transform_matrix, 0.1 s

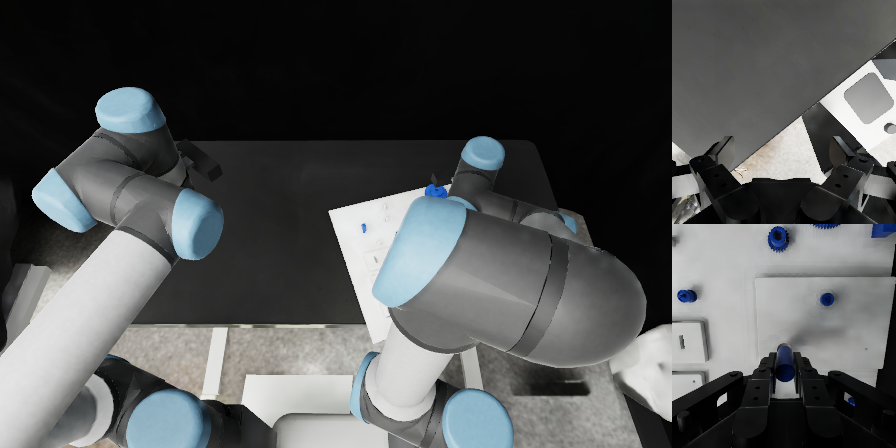R 453 -304 75, 0 0 -100, 28 -96 0, 15. L 326 253 288, -4 2 -100, -66 -75 1, 85. Camera -81 -32 942, 54 1 -84, 0 -100 -1
right matrix: 0.961 0.275 0.004 0.453 0.275 -0.961 0.000 -0.304 0.004 0.001 -1.000 0.075; gripper: 0.015
left matrix: 0.750 -0.660 -0.039 0.326 -0.660 -0.751 0.019 0.253 -0.042 0.011 -0.999 0.288; gripper: 0.085

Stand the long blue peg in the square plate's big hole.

right matrix: 0.961 0.275 0.004 0.421 0.275 -0.961 -0.001 -0.273 0.004 0.002 -1.000 0.079; gripper: 0.000
